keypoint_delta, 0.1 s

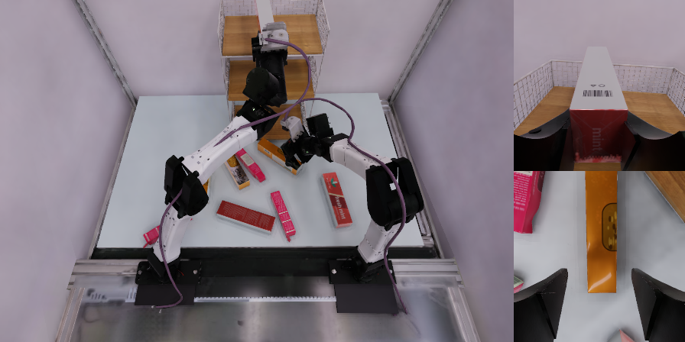R 119 861 565, -54 72 43, 64 1 77, 71. L 19 450 674, -10 -43 90, 100 -5 8, 36. Camera 947, -1 86 50, 100 2 0

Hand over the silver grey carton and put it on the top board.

R500501502497499499503498505 L509533538487511501559505510
